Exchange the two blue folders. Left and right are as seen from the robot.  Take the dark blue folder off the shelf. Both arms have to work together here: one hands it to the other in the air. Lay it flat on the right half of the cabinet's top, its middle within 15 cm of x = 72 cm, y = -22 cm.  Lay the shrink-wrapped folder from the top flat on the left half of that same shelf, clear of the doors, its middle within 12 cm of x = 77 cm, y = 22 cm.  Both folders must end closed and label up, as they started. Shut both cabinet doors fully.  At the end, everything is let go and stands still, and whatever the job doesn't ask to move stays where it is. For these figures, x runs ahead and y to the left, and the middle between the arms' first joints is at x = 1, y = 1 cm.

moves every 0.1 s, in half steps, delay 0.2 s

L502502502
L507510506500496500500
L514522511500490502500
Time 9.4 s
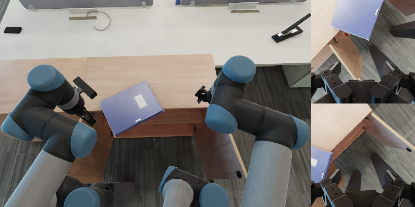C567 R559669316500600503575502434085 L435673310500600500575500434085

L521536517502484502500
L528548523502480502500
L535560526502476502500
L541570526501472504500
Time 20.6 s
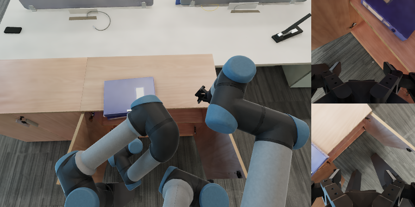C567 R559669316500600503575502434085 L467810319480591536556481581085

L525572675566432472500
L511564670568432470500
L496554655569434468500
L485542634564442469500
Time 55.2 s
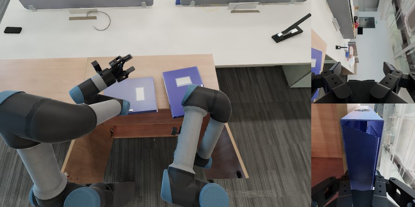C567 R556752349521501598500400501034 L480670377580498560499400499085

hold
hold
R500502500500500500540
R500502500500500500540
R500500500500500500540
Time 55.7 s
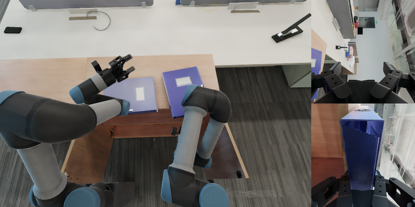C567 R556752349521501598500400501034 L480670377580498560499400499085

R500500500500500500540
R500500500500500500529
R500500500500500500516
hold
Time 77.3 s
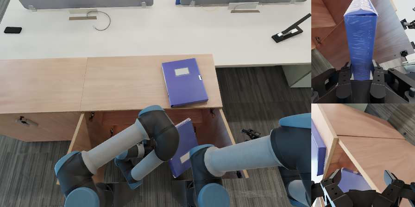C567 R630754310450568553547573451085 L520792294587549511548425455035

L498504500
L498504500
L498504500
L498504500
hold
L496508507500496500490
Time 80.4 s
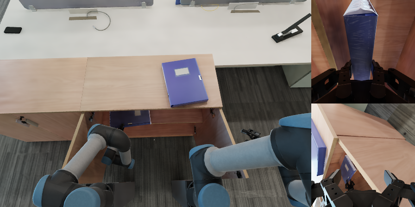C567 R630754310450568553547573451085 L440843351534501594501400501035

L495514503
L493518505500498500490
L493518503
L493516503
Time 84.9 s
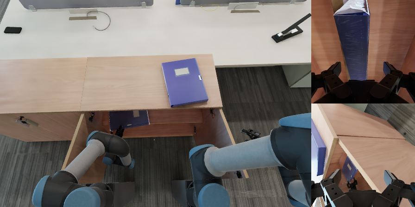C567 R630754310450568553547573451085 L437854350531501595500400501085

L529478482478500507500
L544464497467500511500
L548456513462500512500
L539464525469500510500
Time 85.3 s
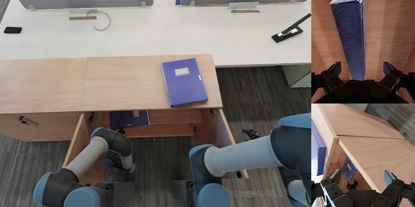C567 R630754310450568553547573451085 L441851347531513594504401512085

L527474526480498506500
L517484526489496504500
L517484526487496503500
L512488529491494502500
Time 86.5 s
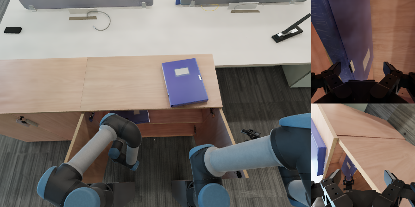C567 R630754310450568553547573451085 L448845361521533592508405532085

L505496532
L503496531500494498500
L506496530
L503496533502494500500
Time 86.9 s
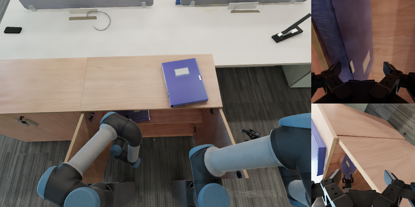C567 R630754310450568553547573451085 L448845366518533593507406532085

L504496530502494500500
L502496527500494500500
L505494526500494498500
L504494519
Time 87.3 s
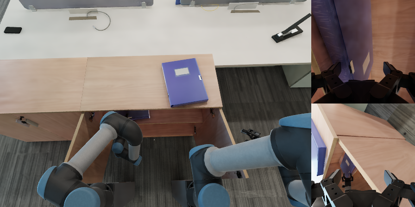C567 R630754310450568553547573451085 L448845370514533593505406532085

L507482508502496500500
L509470498500494500500
L512464484
L510468475
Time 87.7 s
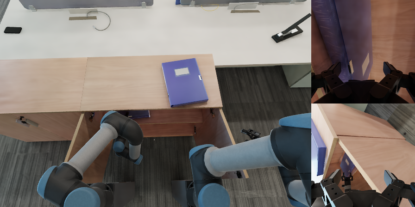C567 R630754310450568553547573451085 L449843372511533594505406532085

L508480481
L505488495
L503494505
L503496505
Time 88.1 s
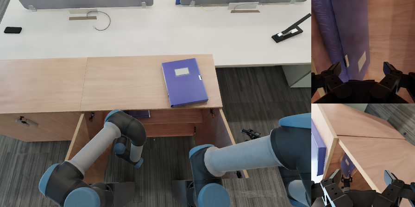C567 R630754310450568553547573451085 L449839368510533594504406533085

L503496503
L502498502
L494482489496504501500
L489468477491508502500
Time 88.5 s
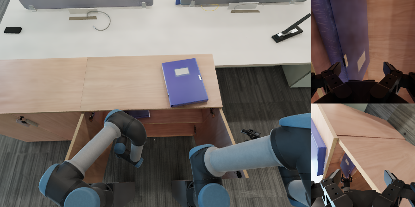C567 R630754310450568553547573451085 L450839369510533594504405532085

L478444458483512502500
L474432451481512504500
L467414437474514505500
L466406433474516505500
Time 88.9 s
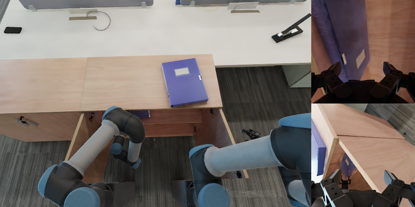C567 R630754310450568553547573451085 L447831362515541590507409540085

L462398432472516504500
L463396436473514502500
L464392441473514502500
L464392443475514503500
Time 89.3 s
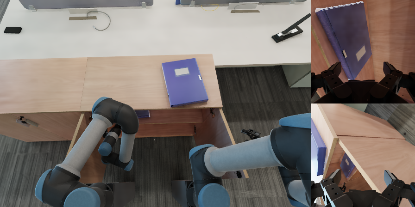C567 R630754310450568553547573451085 L440813350522556580514417554085

L461392444477514503500
L457394443477512503500
L451396442477512501500
L447400441478512499500
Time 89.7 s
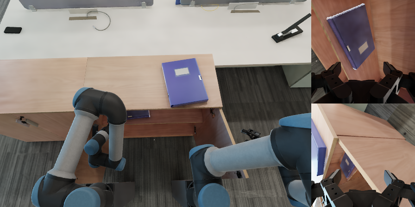C567 R630754310450568553547573451085 L434793340528568568520427565085

L438406439480512498500
L434410438482512498500
L426416436486510499500
L426418435488508497500
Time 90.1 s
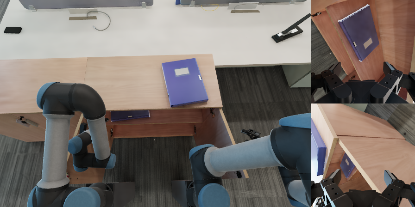C567 R630754310450568553547573451085 L425778331532575557525435572085

L423422432491508496500
L423424430493508496500
L421426433498508500500
L420426435500506500500
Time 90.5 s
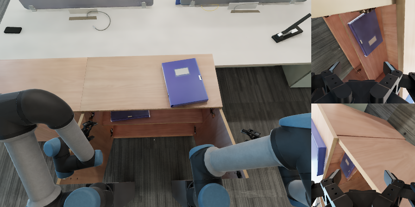C567 R630754310450568553547573451085 L411763319537579550528440575085

L414426446506508501500
L408426455507510504500
L400426472515516505500
L396428479517520506500
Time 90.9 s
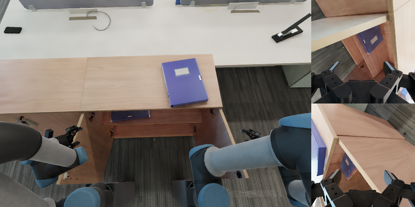C567 R630754310450568553547573451085 L394748307539578548532439572085

L403434485520522504500
L411440486520524504500
L429452488518520502500
L440460493514518501500
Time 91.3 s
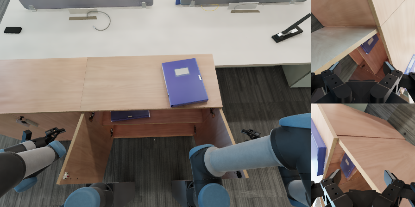C567 R630754310450568553547573451085 L377736303544574551543433560085

L468478495508508502500
L485490501
hold
hold
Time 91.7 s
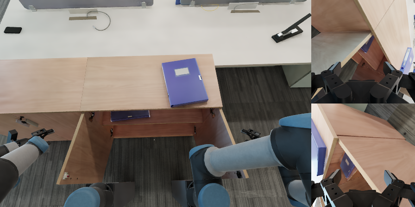C567 R630754310450568553547573451085 L370731302547571552548430553085

hold
hold
R502510500 L498512500
R500520500 L498524500
R500528500 L500534500
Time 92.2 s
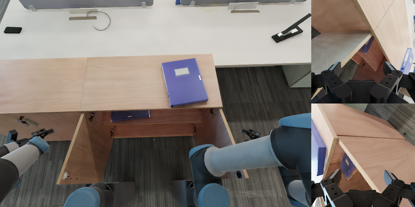C567 R630754310450568553547573451085 L370731302547571553548430553085

R500528500 L502536498
R500528500 L502536498
R500528500 L502536498
R500528500 L502536498
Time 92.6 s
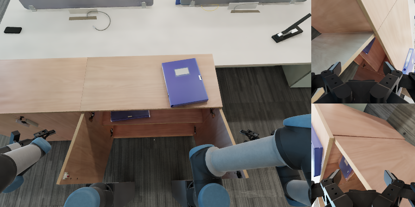C567 R630758310450568553547573451085 L369736302546571553548430552085

R500528500 L503536497
R500528500 L503536497
R500528500 L503536497
R500528500498500502500 L503538497
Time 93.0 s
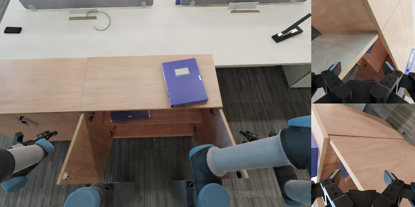C567 R630764310450568553547573451085 L369743302546571553548430552085

R500528500 L503538497
R502528500 L503536497498500498500
R502528500 L503536497
R502528500 L500536498
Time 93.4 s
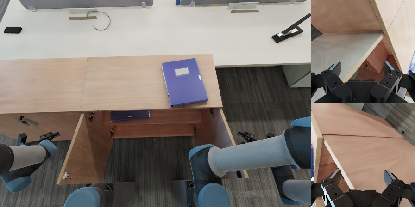C567 R630768309449568553546573450085 L369748302547571553548430552085

R500528500 L500536498
R500528500 L500536498
R500528500 L500534498
R496524499 L500534498
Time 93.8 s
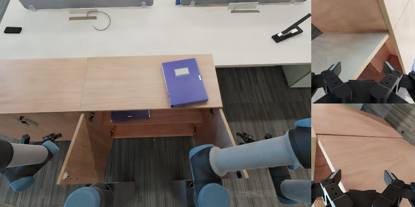C567 R630773309449568553546573450085 L370755302547571552548430553085

R492520498 L500534498
R488518497 L500536498
R488520497 L498536500
R486520497 L498534500
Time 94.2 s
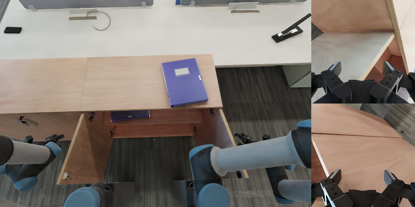C567 R629777309449568553547573450085 L370760302547571552548430553085

R482516496 L498534500
R477512495 L500536498
R473508494 L500536498
R471508494 L500536498
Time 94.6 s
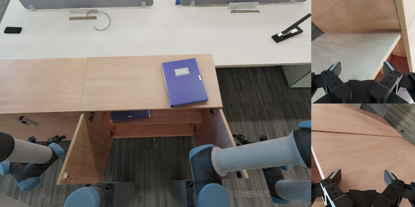C567 R626780309449568553547573450085 L370767302547571552548430553085

R473508492 L500534500500502498500
R471508494 L502534498
R468506495 L507534497
R464504496 L511534496
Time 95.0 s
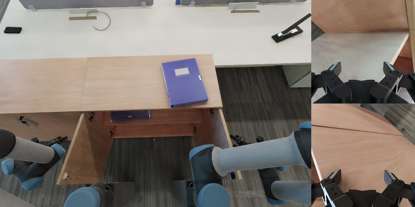C567 R622781308449568553547573450085 L370773302548571552548429552085

R464502494 L513534497
R468502495 L511530496
R472502498 L519522496
R473502500 L528516496
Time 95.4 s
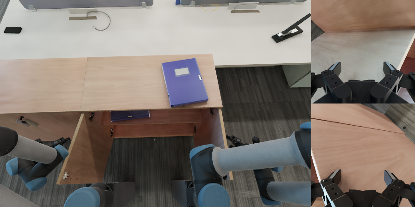C567 R616781307449568553547573450085 L371778301548571552548429552085

R469502501 L534512493
R469502501 L534512493
R469500501 L535512491
R471500502 L536510494
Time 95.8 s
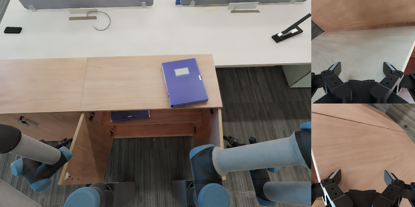C567 R611782307449568553547573450085 L376780301548570553548429552085

R469500503 L536508494
R468502505 L538506496
R468500505 L538506494
R470500506 L538504494
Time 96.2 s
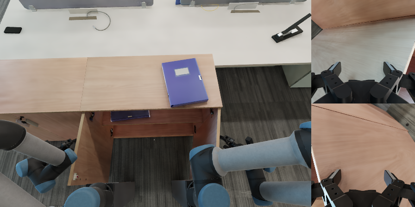C567 R607781307449568553547573450085 L381781301548570553548429552085

R470500506 L538504496
R470500508 L537504498
R469500510 L537504500
R469500510 L537504500
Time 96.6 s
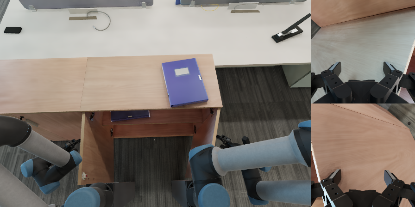C567 R602782308450568553547573450085 L387781301548570553548429552085

R469502510 L537504500
R471500510500502500500 L536504502
R471500510 L536504504
R471500512 L536504504
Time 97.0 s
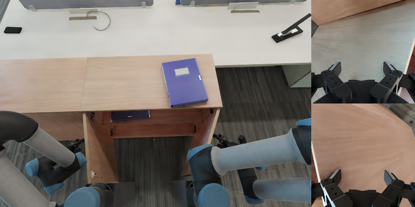C567 R598782309450568553547573450085 L392781301548570553548429552085

R471500512 L536504504
R471500512 L534502503
R473500512 L534502505
R472500514 L533502507
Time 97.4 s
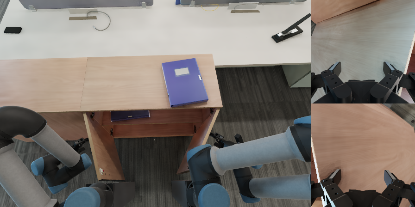C567 R593782312450569553547573450085 L399781303548570553548429552085

R472500514 L535504510
R472500514 L535504510
R472500514 L533504509498500498500
R474500517 L530504511
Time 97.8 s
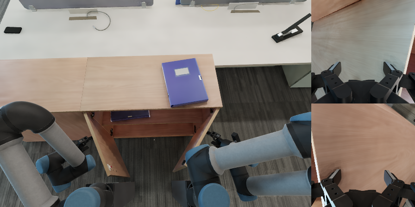C567 R589782314450569553547573450085 L404781305548570553548429552085

R474500517 L530504513
R475500519 L531502515
R473500519 L530502515
R476500517 L530502515500500498500
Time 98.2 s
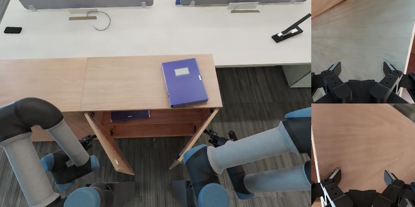C567 R585782317450569553547573450085 L410781308548570553547429552085

R476500517502502502500 L527504516
R478500518 L527504518500498498500
R477500520 L526504520
R477500521 L526504520502498498500
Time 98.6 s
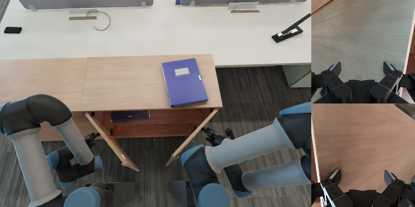C567 R582782320450568554546573450085 L414781311549569553546428551085

R479500520 L524504520
R481500522 L524504522502498498500
R483500521 L523504524500496498500
R482500525 L523504526503496497500
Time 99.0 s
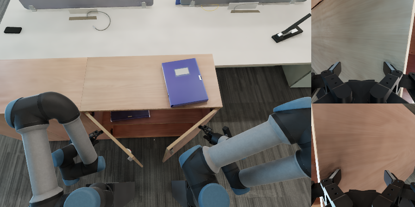C567 R578782323450568554545573450085 L418781315549568555545427551085

R483500523 L521504523503496497500
R483500523 L521504523
R485500523502502500500 L521504525500494498500
R484502525 L519504527503494497500
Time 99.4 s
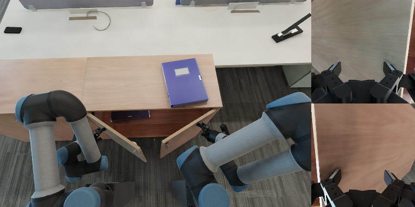C567 R575782328450568554545573449085 L422782320548566557542425551085

R486502526502504502500 L519504527503494497500
R486502526 L519504527503494497500
R487500524502504502500 L519504527502494498500
R486500526504504501500 L516504528502494498500
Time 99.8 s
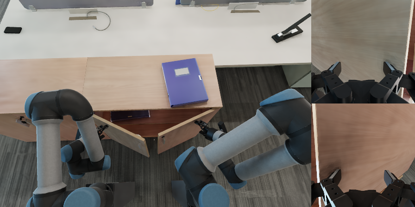C567 R572782332451567555544574449085 L425782324547565560540424551085

R486502526503506503500 L514504528502494498500
R488502526503506503500 L514504530503492497500
R488502526503508503500 L514504530505492497500
R489502524503506503500 L514504528503492497500
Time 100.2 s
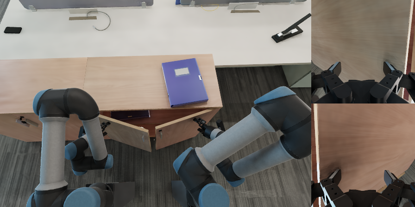C567 R570782336451566558541575449085 L428782329546563563536422551085

R490502516 L509504516
R493502515503504503500 L507502516500496500500
R494500517504506501500 L504502517502496500500
R494502519503508503500 L507502522502494498500
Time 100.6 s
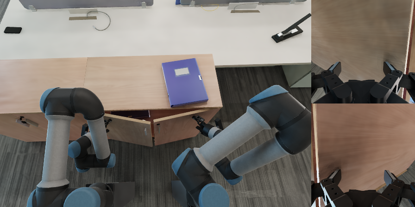C567 R569782340453564561538577449085 L430782334544561566533421551085

R492500517504506501500 L505502522502494498500
R493502515503506503500 L506502520502494498500
R493502515504504501500 L504502517
R495502513502504502500 L505502515502496498500
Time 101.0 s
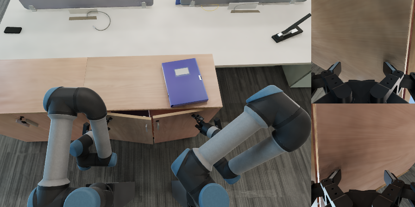C567 R568782343455562564535579449085 L431782337542560568531420551085

R495500513502504500500 L503502513500496500500
R495500511502504502500 L504502511
R496500509 L502502509500496500500
R496502507502502500500 L502502509
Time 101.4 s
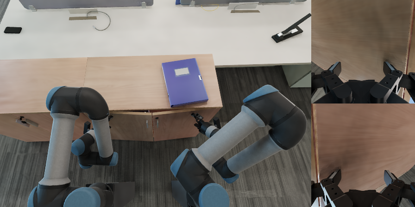C567 R567782345456561566533580449085 L432783340540559570529419552085

R496502507502502500500 L502500509
R496502507 L502502509502498500500
R496500507502502502500 L502500509
R497500505 L502500509
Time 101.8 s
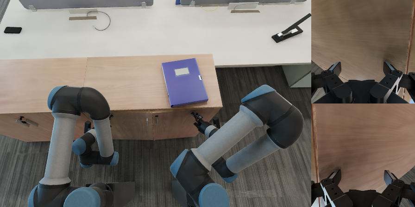C567 R567782346457560567532580449085 L432783341539559571528419552085

R497500505502504500500 L503500507500498498500
R497500505 L503500507
R497500505 L503500507
R497502505 L501502506500498500500
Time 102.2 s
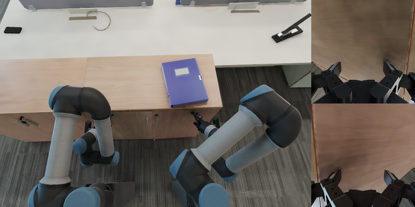C567 R566782347458559569530581449085 L432783343539558572527418551085

R499502506502502500500 L503500507
R499500506 L503500507
R499500506 L503500507502498500500
R497500505502502500500 L500500508
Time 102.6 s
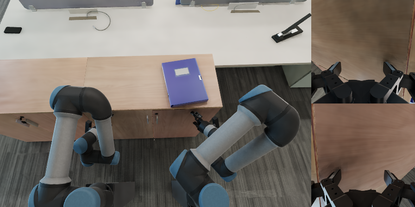C567 R566783348458558570529581450085 L432783344538558572526419552085

R499500506 L500500508
R499500506 L501500506500498500500
R499500506 L501500506
L499500504
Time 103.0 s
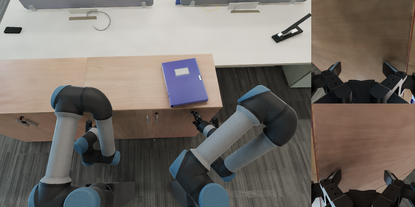C567 R566783349459558571528582450085 L433783345538557573526418551085

hold
hold
hold
R500486480 L500486482
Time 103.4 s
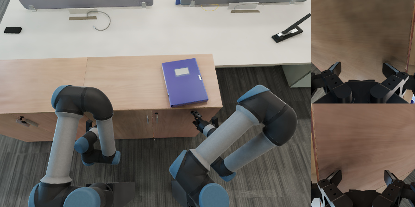C567 R565783349459558571528582450085 L433783345537558573525418552085

R503474460 L500472461
R502458453 L502458453
R502452462 L502454462
R500466480 L503468478
R500484490 L500486490
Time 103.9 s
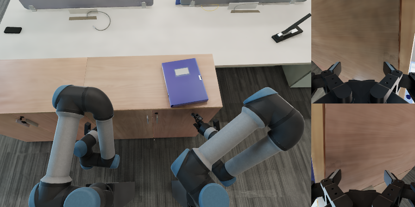C567 R566777342459558571529582450085 L433777338537557573525418551085

hold
hold
hold
hold
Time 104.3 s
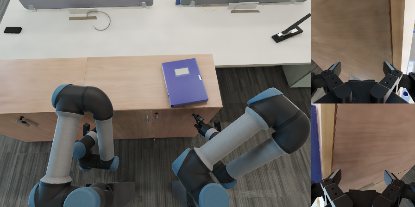C567 R566775341459558571529582450085 L433775337537557573525418551085

hold
hold
hold
hold
